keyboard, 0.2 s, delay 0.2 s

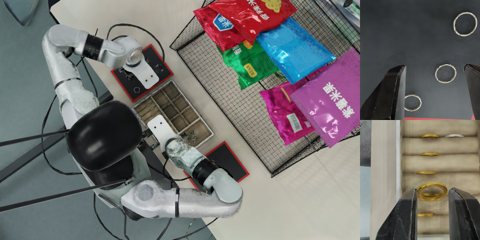R -50 1167 181, -32 83 46, 81 -2 59, 18. L -127 1171 362, 3 99 -11, -74 -5 -67, 35. Camera 1220, 0 98 19, 100 0 0

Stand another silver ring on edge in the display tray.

R> a10 f3 w9 i3 e1 j3 x6 L> a3 f4 w9 i4 j3
